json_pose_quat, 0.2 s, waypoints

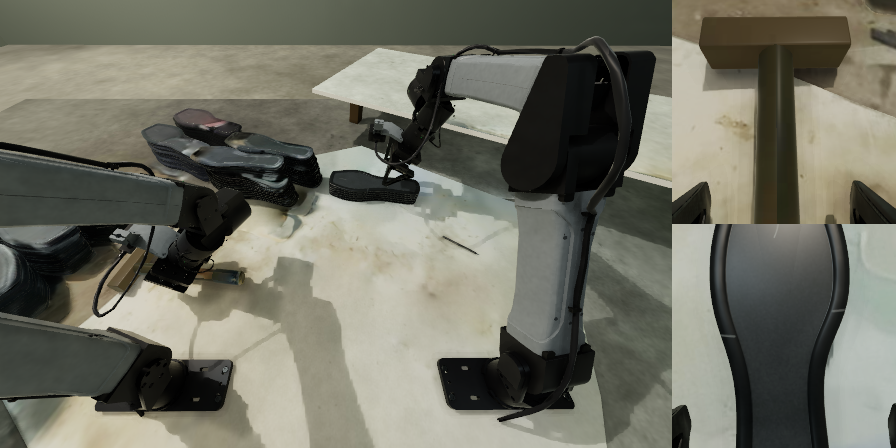R 460 -141 91, 6 41 -91, 98 -18 -1, 98. L 199 338 44, 7 70 -71, 99 -11 -2, 71. Camera -14 0 463, 61 0 -79, 0 -100 0
{"right": {"position": [0.460, -0.141, 0.091], "rotation": [0.143, -0.750, -0.625, -0.160], "gripper": 0.098}, "left": {"position": [0.199, 0.338, 0.044], "rotation": [0.260, -0.692, -0.613, -0.280], "gripper": 0.071}}

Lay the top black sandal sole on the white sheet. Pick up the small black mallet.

{"right": {"position": [0.454, -0.132, 0.075], "rotation": [0.154, -0.741, -0.629, -0.175]}, "left": {"position": [0.199, 0.339, 0.026], "rotation": [0.268, -0.690, -0.606, -0.290], "gripper": 0.070}}
